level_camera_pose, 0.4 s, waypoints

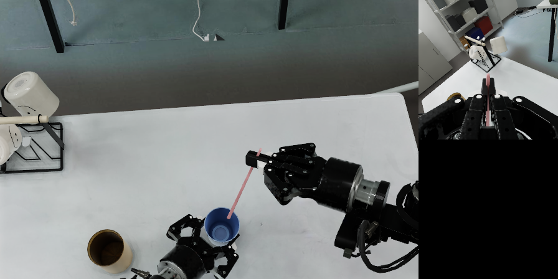R 72 711 266, -87 29 40, 49 41 77, 5. L 27 942 208, 56 50 66, -76 0 65, 64. Camera 1021, 0 92 39, 100 0 0
R518678317413529540549541577005 L507736302556550566424500565064

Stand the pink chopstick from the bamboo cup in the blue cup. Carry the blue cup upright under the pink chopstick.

R519683317413529540549541577000 L509741302557550565425500566024
